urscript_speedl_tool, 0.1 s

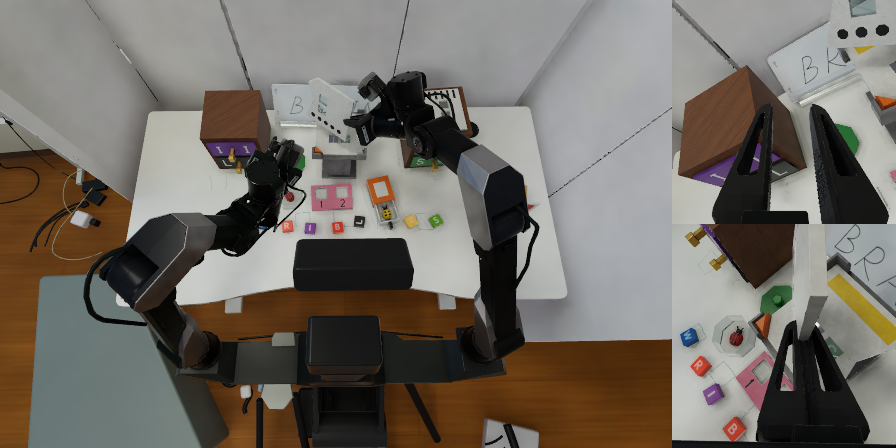R 28 725 490, -74 53 42, 61 23 76, 5. L -125 710 419, 8 27 96, 85 48 -21, 28. Camera 983, 0 95 32, 100 0 0

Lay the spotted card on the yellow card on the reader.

speedl(in_tool([-0.002, 0.034, 0.027, -0.04, 0.18, -0.46]), a=5) # right
rq_move(255) # right
speedl(in_tool([-0.109, -0.093, -0.032, -0.19, -0.29, -0.25]), a=5) # left
rq_move(183) # left
